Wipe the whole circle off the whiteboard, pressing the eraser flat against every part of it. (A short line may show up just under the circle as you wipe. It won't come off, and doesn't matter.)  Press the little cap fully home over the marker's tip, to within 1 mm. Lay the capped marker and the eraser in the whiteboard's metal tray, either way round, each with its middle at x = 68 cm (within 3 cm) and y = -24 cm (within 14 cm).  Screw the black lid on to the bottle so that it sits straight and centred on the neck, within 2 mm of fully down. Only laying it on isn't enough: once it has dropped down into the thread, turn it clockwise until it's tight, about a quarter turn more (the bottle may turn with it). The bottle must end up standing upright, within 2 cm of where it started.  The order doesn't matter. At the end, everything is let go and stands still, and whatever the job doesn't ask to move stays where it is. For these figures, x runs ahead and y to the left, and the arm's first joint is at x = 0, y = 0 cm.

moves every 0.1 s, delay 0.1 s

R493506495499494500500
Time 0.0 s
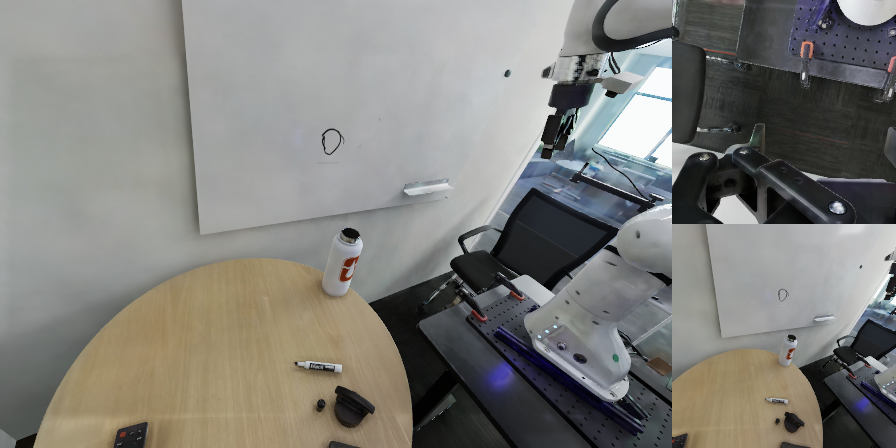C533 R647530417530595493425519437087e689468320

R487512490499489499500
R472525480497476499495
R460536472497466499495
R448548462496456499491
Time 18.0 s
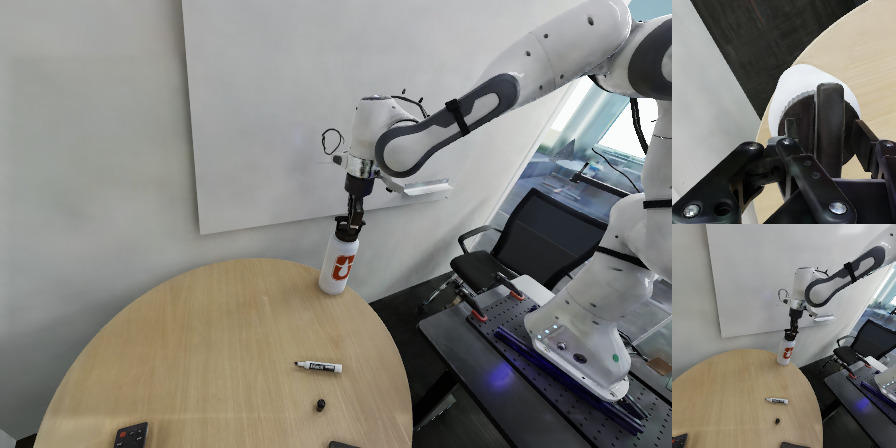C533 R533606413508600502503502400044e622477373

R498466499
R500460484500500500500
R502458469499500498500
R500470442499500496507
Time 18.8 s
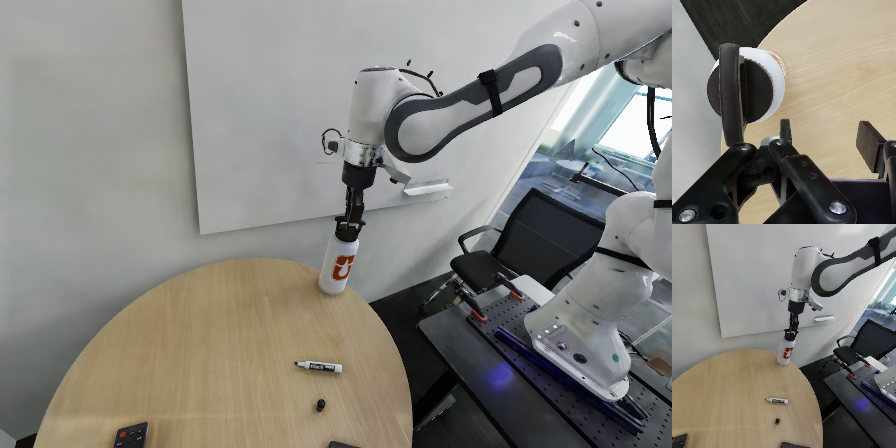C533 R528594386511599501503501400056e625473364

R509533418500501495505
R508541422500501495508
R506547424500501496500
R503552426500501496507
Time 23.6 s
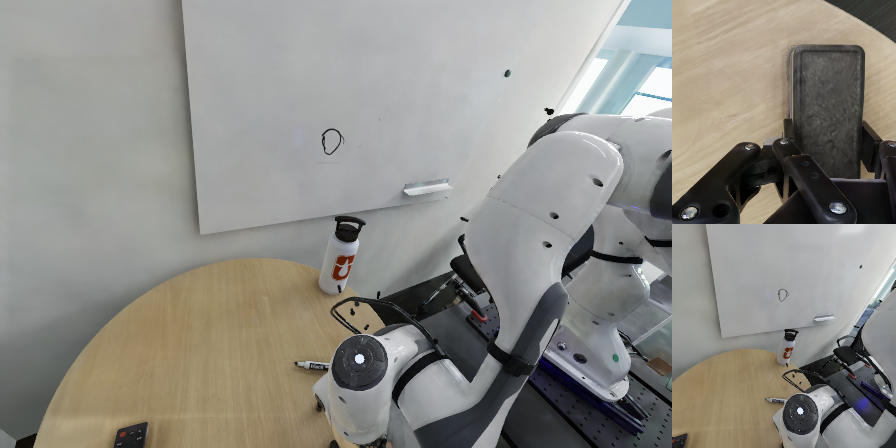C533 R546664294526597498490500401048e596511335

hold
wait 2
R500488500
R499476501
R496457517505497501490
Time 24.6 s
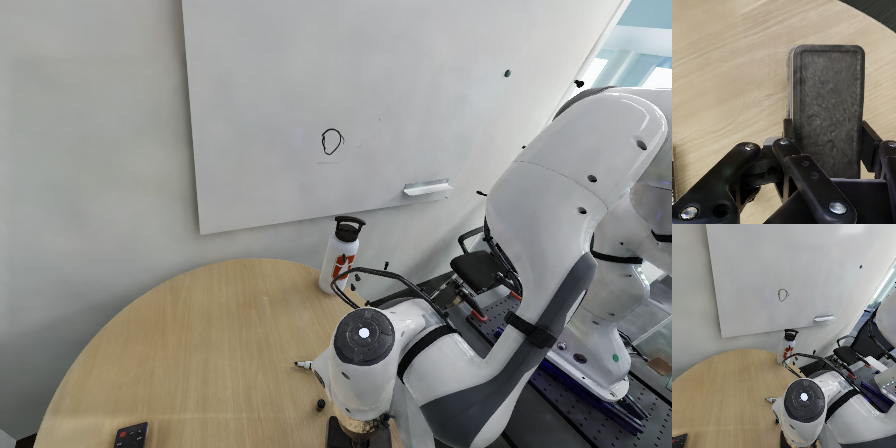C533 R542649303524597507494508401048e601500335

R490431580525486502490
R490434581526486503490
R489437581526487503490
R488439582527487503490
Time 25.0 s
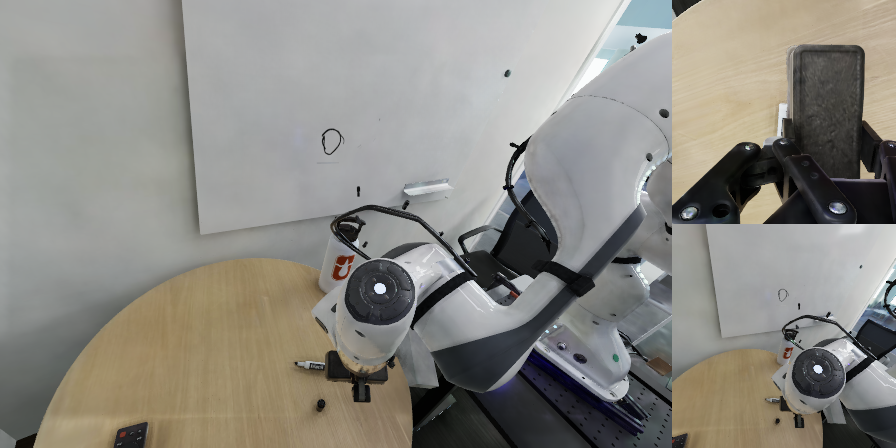C533 R537626329518592536508535407048e610487336

R487441583528487503490
R485443584528487503490
R484444584529488503490
R483445584529488503490
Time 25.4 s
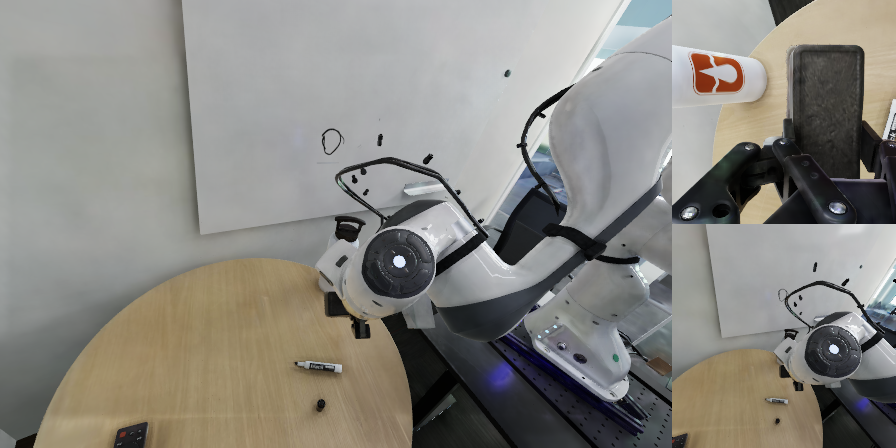C533 R532609355510579561517559421048e616481337

R482446584529488503490
R481447584530488504490
R480448584530487504490
R480450584530487504490
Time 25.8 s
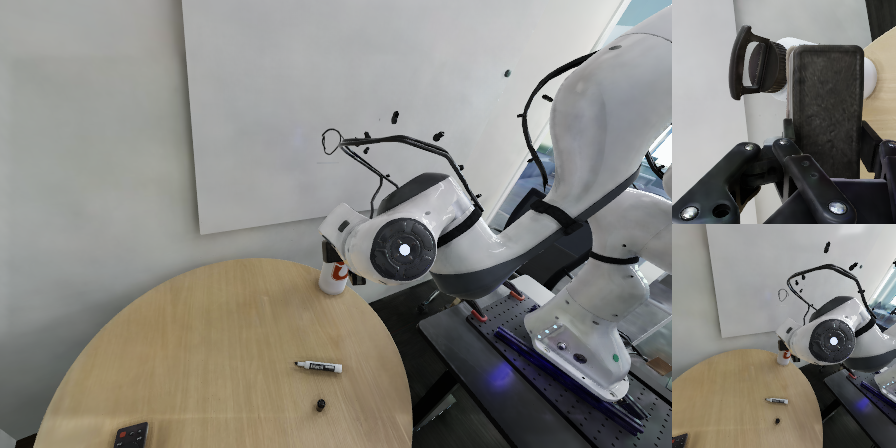C533 R527594381499558581523579444048e618478339

R479452584530487503490
R478455585531487504490
R477457585531487504490
R476463584530487504490
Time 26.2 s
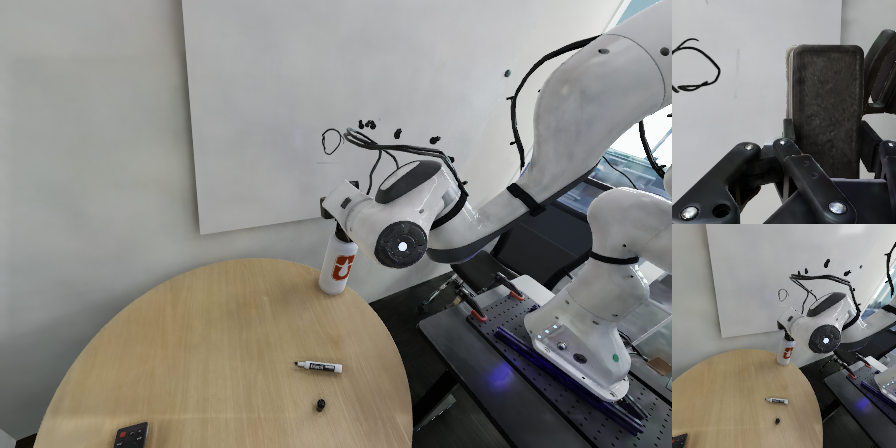C533 R522579408487531594525593473048e618478342

R474469583529487503490
R474476573526488502490
R474480563524489502490
R475485545519491502490
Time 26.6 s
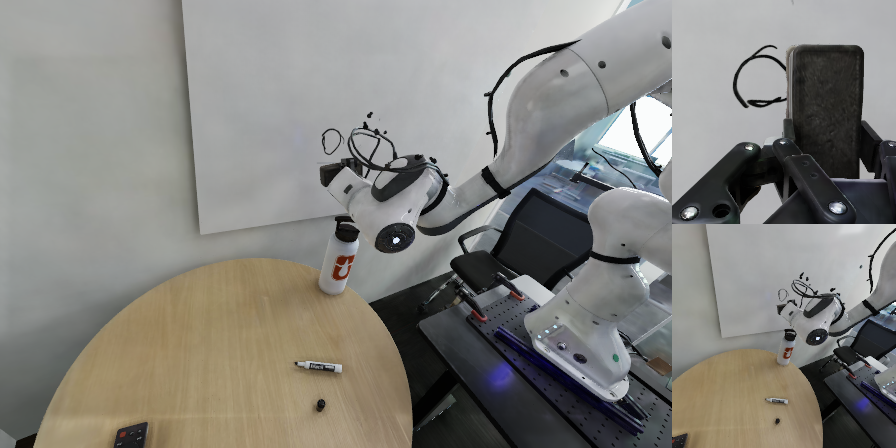C533 R519571430478509597524597496048e615480346

R475489531515493502490
R476493516511494502490
R478496506508495501490
R481498501506496501490
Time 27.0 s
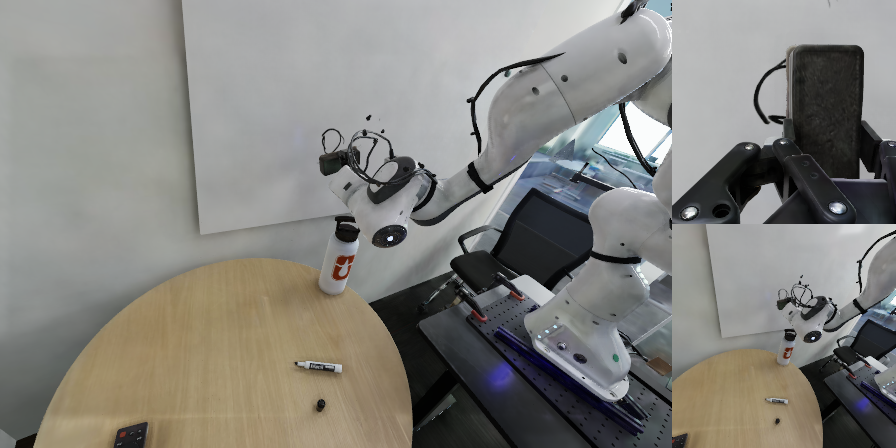C533 R517568441473497596523597509048e612483347

R483498500504497501490
R483498500504497501490
R484499500504497501490
R487500500503497501490
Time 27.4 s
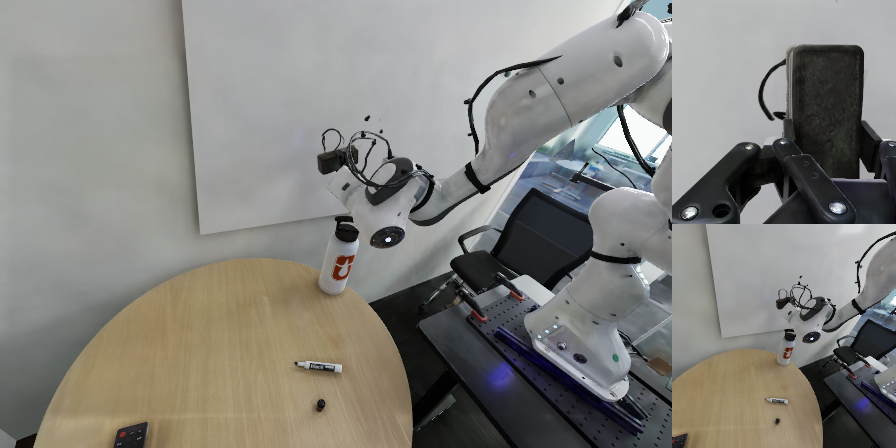C533 R515567441472496596523597511048e611484347

R491502501
R495502501
R498501501
hold
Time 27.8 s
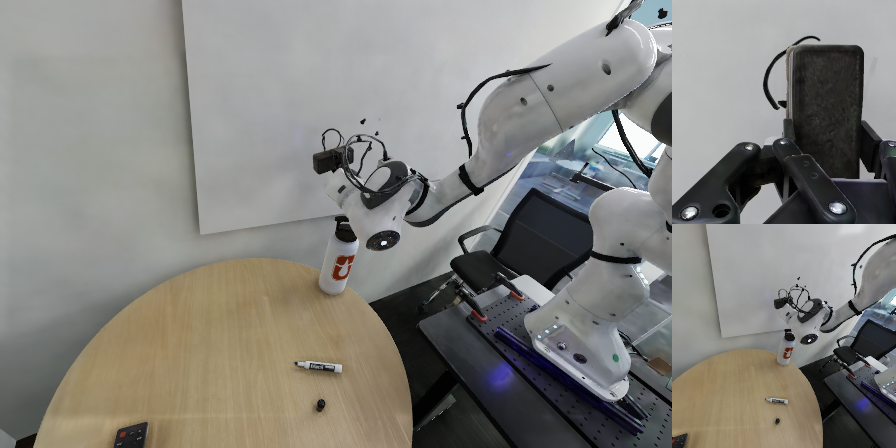C533 R512568441470493595522597514048e609486347

hold
R502499499
R502499499
R502499499
R502499499
R502499499
R502499499
R502499499
R504495510
R507492521
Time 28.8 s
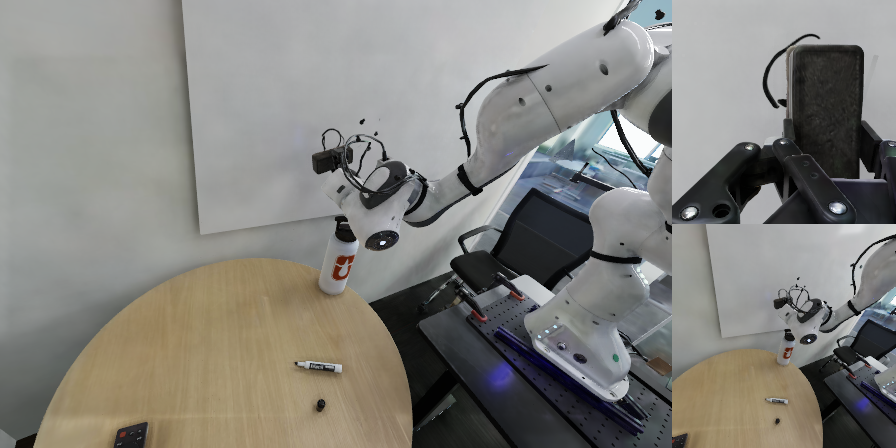C533 R512568441470493595521597514048e609486348

R510487539
R512484552
R506489551
R498494545
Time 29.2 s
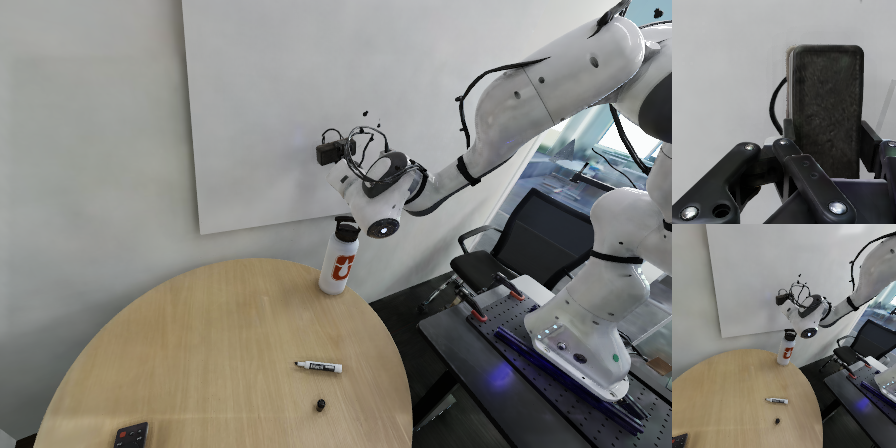C533 R515563454471491595521596515048e610485352

R491497534
R487498526499500500490
R488501517
R489504510
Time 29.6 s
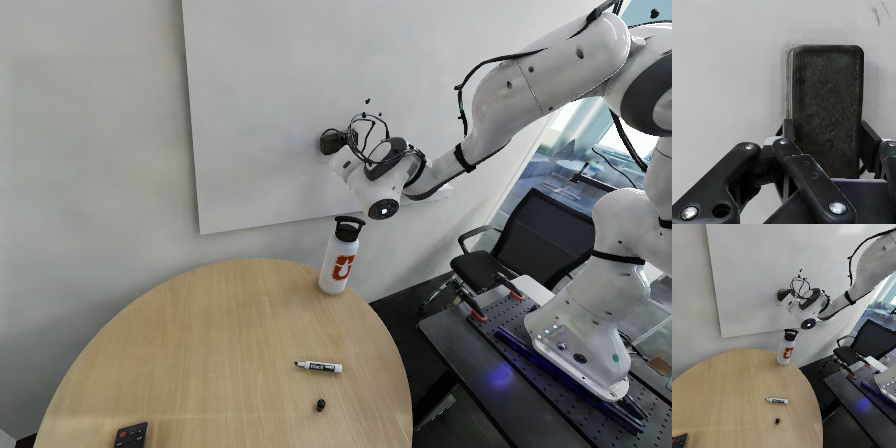C533 R515560463472492596520597514048e610485357

R490507505
R491508503
R491508503
R491508503
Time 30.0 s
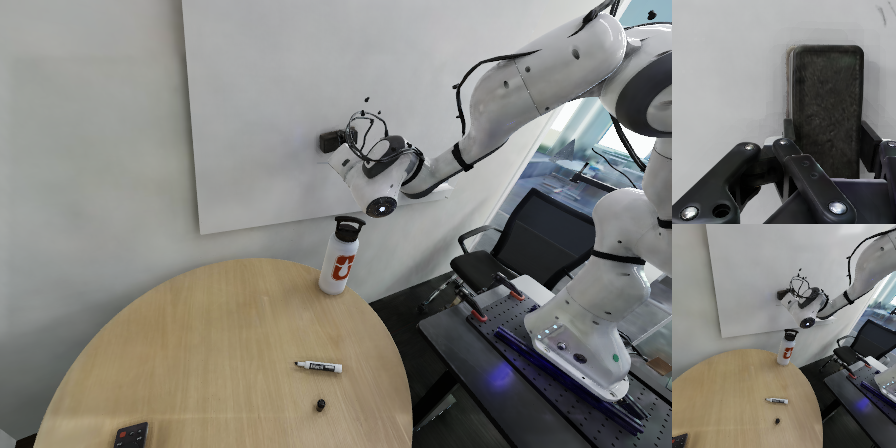C533 R515560463472492596520597514048e610485357

R492506503
R493504504
R494502505
R495502505
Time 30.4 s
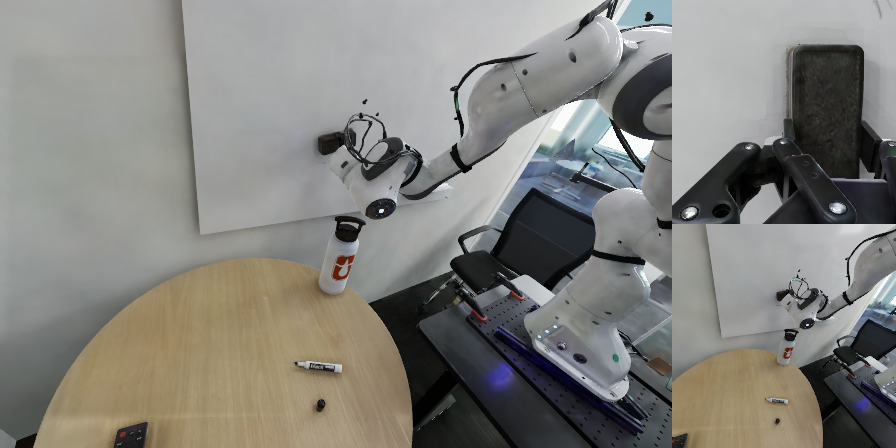C533 R514561463471492596521597514048e609486357

R495501505
R495501505
R495501505
R495501505
R495501505
R495501505
R495501505
R495501505
R493498500499499499490
R492495495
R489483493
R489472493
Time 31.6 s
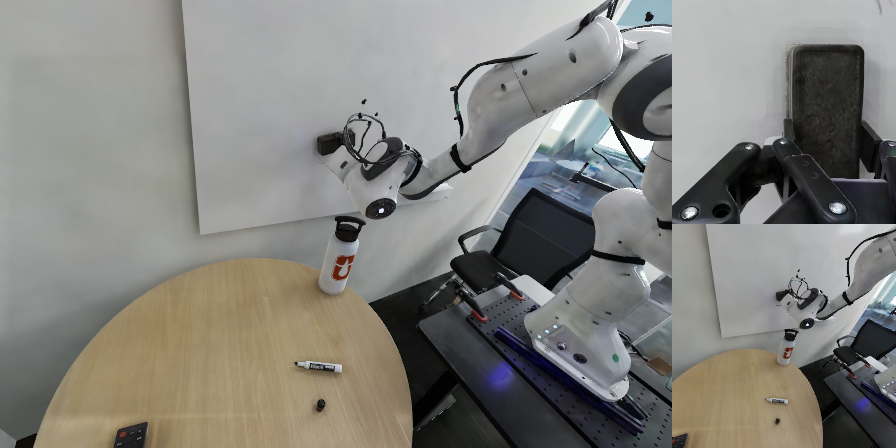C533 R512561462470493595521597514048e609486357

R491469494
R495469497
R502485500
R507500503
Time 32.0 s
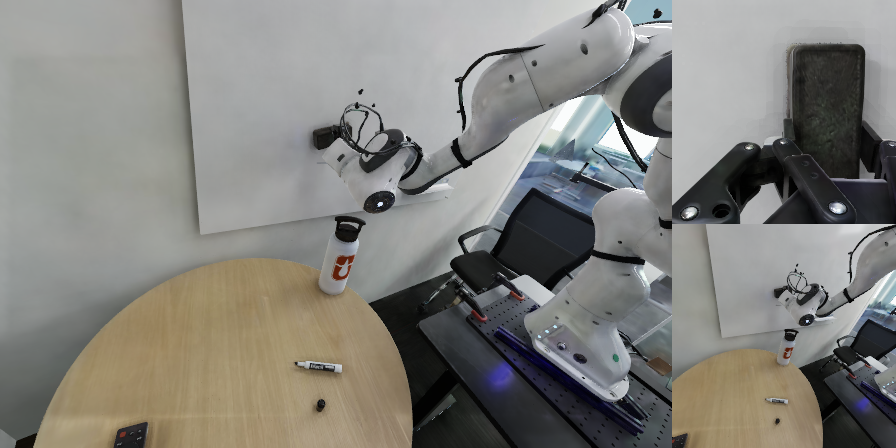C533 R509556460469493595521597514048e610485356

R510515506
R513527507
R515537509
R517542509
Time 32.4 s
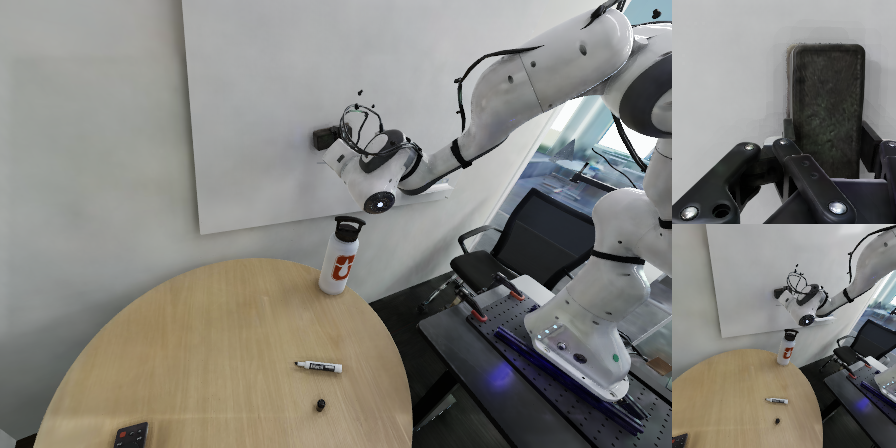C533 R510560461469493595522596514049e609486356

R518542508
R518539507
R526530498
R533522489
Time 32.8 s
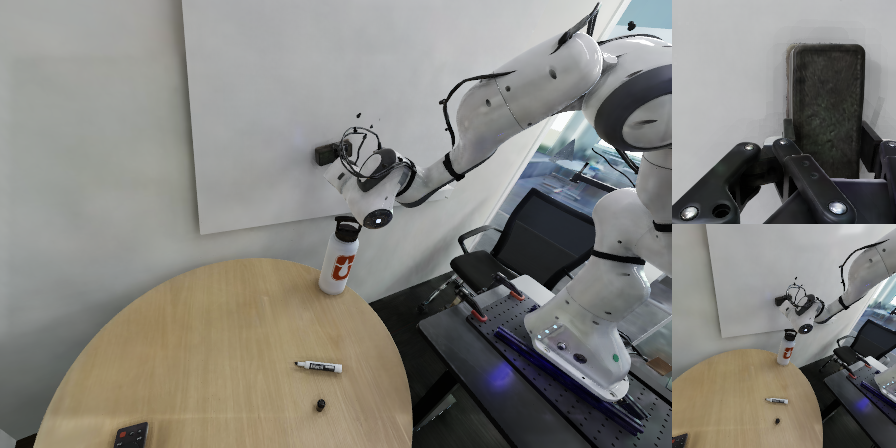C533 R514573463470495595523596513048e605490357

R536513482
R536507478
R527500481
R520494484
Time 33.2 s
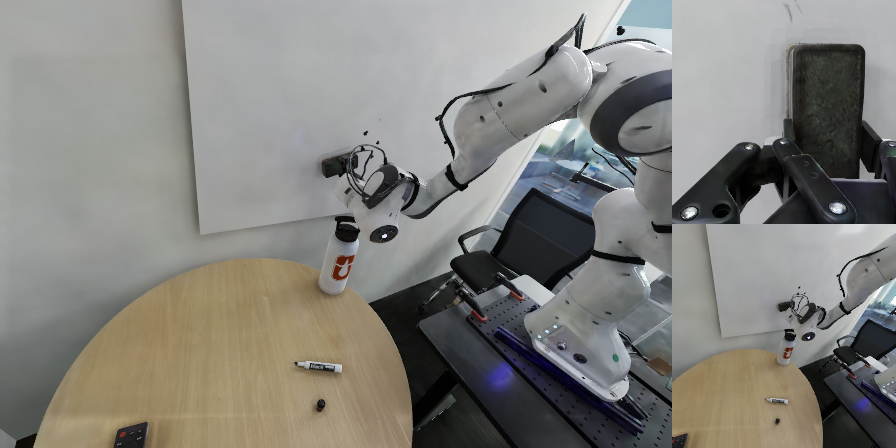C533 R521579460471494595523596513048e604492356

R515491488
R512490490
R511490491
R511491491
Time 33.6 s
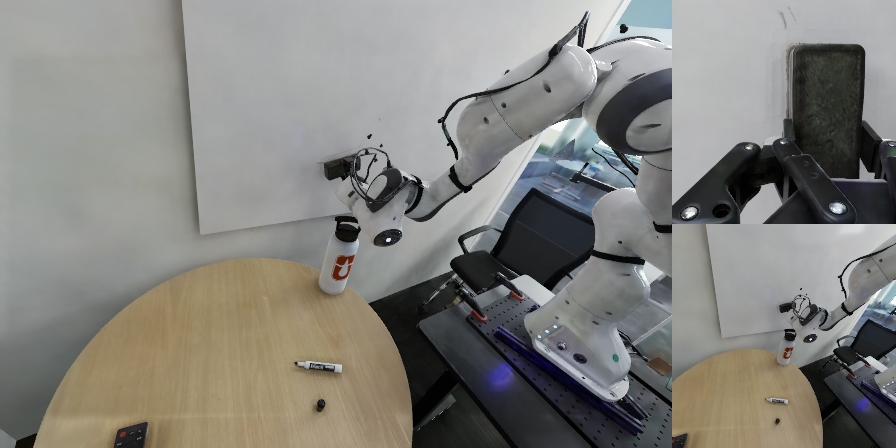C533 R522579460471494595523596513048e605491355

R510493492
R508496494
R506498497
R503500499
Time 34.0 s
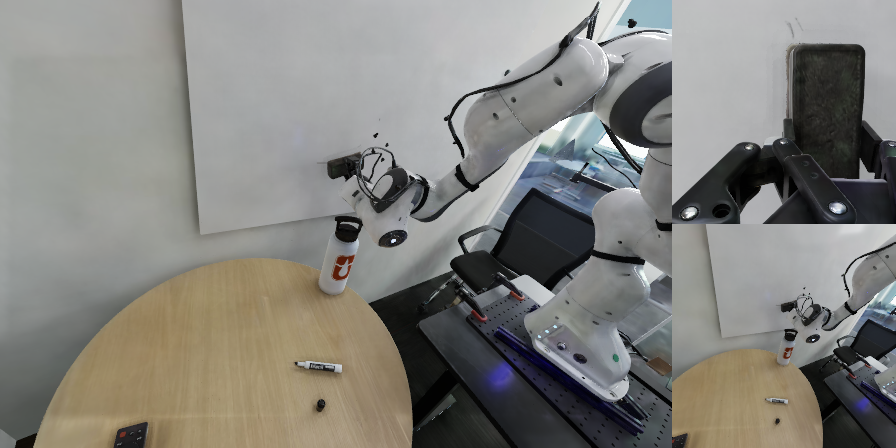C533 R525577457470493595521597513048e607488355

hold
R498501501
R497501502
R497501502
R497501502
R497501502
R497501502
R497501502
R497501502
R506502507497503496490
R516504512494506493490
R536506523486512486490
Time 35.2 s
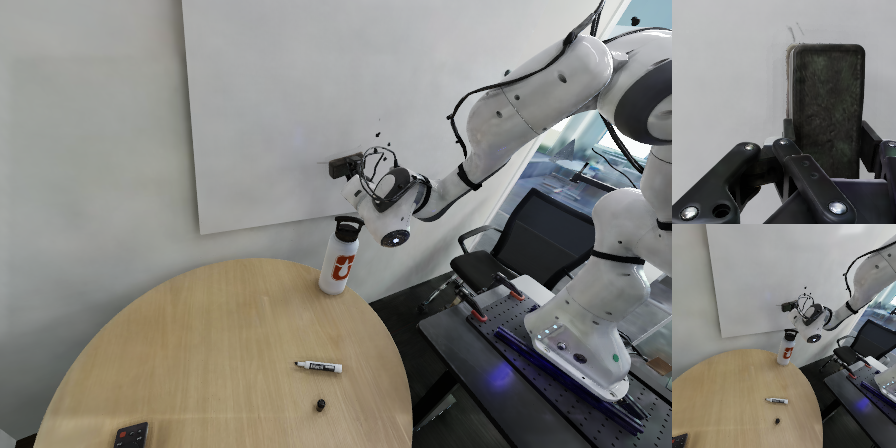C533 R525577457471494595522597513048e608487356

R554507531479518481490
R571504538472522477490
R582502540468523475490
R589503540464521476490
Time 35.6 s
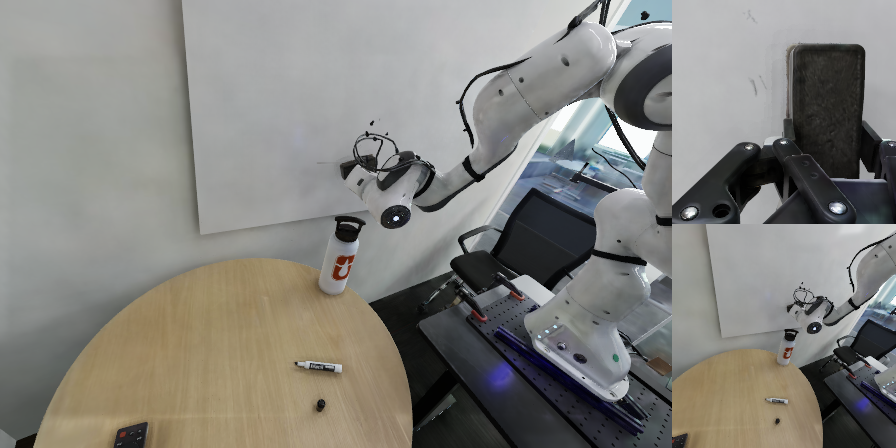C533 R542580470493517598542590488048e614482363

R591505538463518479490
R590507536462513484490
R589508534462510489490
R587508533463506494490
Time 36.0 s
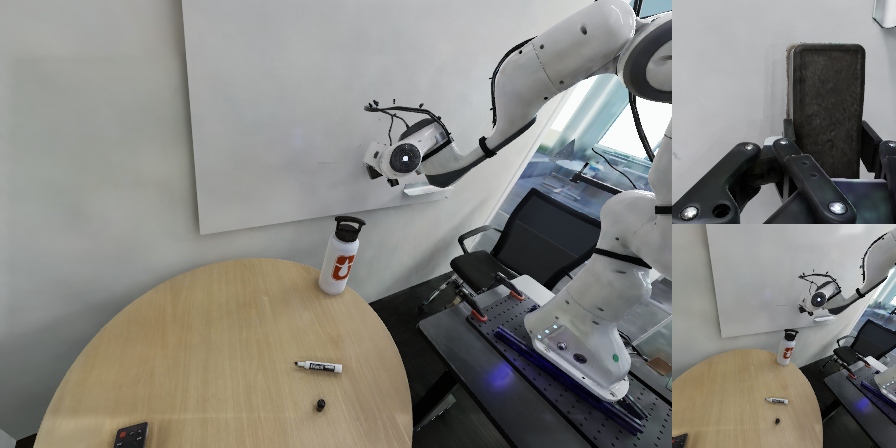C533 R569582486518548586552569450048e626474373

R585507533465503498490
R583506533470500504490
R581506534473498507490
R579506534478496511490
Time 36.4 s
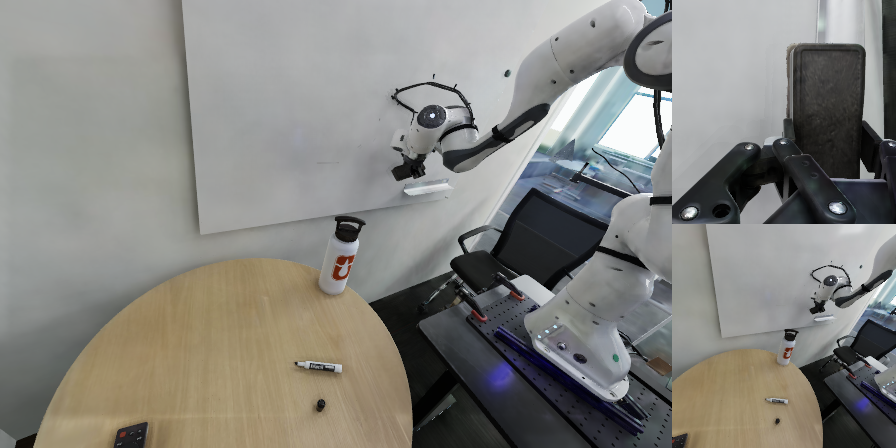C533 R597584500523572565550549429048e638471382

R577505535483494513490
R575504536489493515490
R574503536494493516490
R572503538500493515490
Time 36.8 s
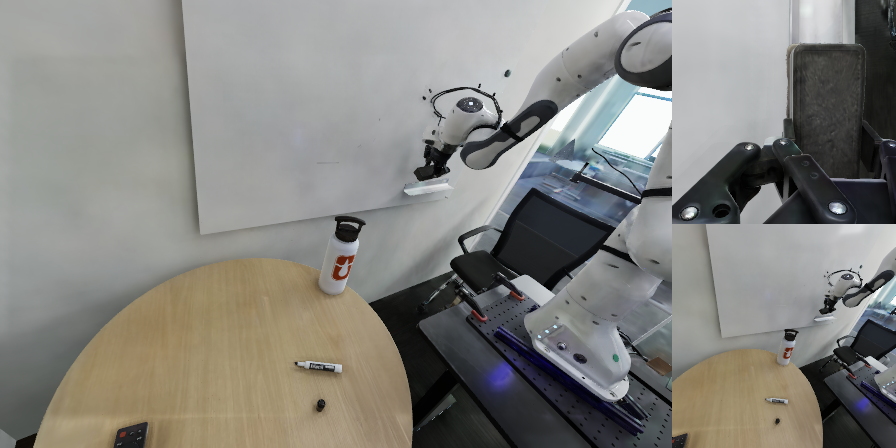C533 R620587512514582555548543423048e647470389

R571503540505493515490
R563507540507493513490
R557511541508494512490
R541518540507495509490
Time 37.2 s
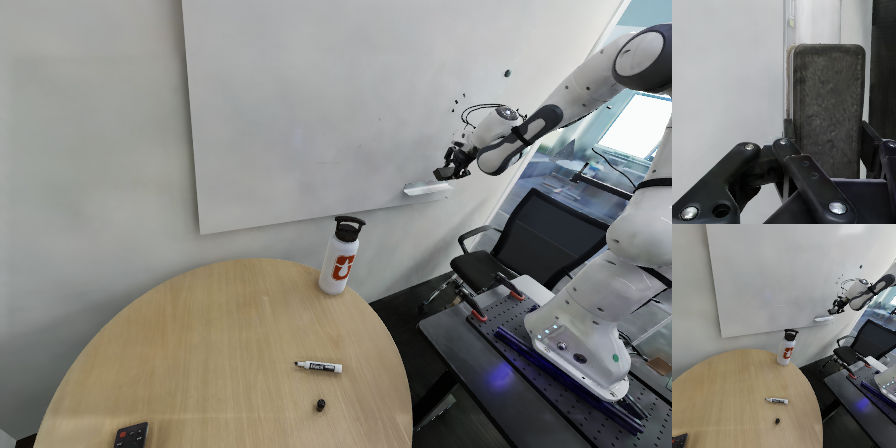C533 R643588523500582557546550427048e660473398

R528523542507497507490
R513527541505498505490
R503530539504498504490
R496524533503498503490
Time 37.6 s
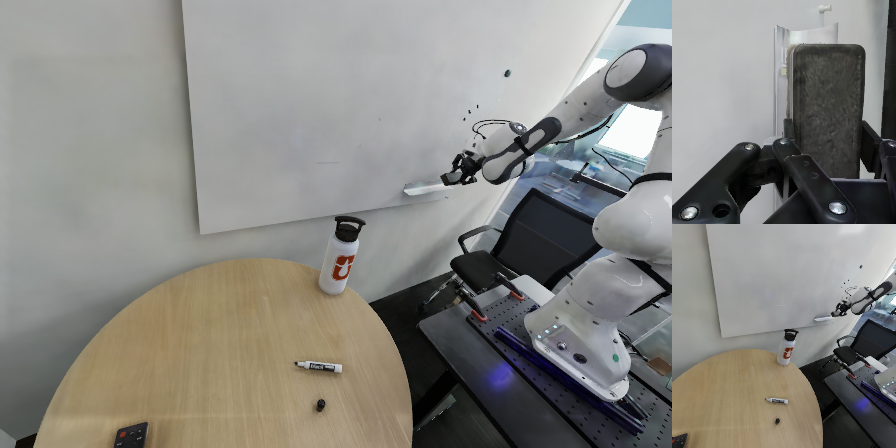C533 R655597533495580559545555429048e670480409

R494517527504499503490
R494511521504499502490
R494509518504499502490
R495504514503499501490
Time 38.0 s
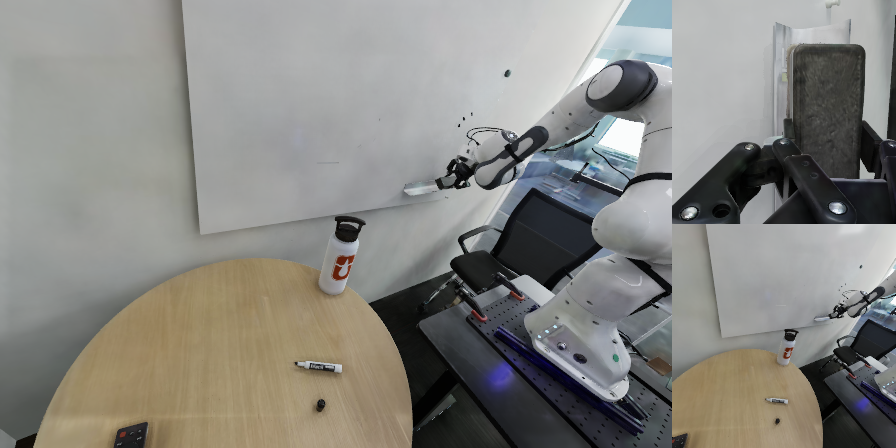C533 R654604537493580560544556430048e671486415

R497500512503500501490
R498497510503500501490
R498497508503500501490
R498497507
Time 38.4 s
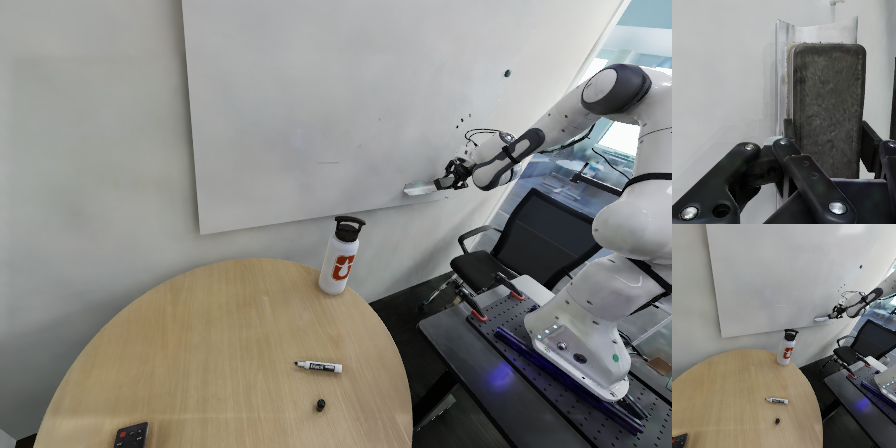C533 R653605538493580560544556430048e670487416

R499497507
R499497506
R501498504
R501499502
